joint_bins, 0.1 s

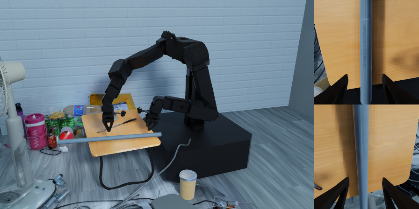R joints -66 -1 96 -57 51 58 -33, 597 58 77, 2 17 -98, 18 97 17, 55. L joints -17 0 -21 117 -8 9 -82, 362 101 71, 34 -5 -94, -17 -99 0, 55. Torso joints 279. Base. Camera 845 1595 790, -32 -88 -34, -94 34 0

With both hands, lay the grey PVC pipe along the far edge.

128 128 129 129 130 124 128 131 128 128 128 128 129 129 132 140 128 128 128 128
